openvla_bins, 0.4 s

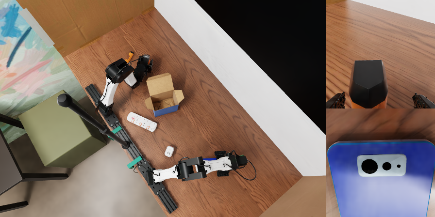R 346 344 1281, 0 29 96, 5 95 -29, 94. L -104 -347 1457, 31 -81 50, 95 31 -9, 49. Camera 1349, 1 -31 -95

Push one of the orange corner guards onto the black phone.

128 128 129 128 128 128 255 129 128 128 128 128 128 131
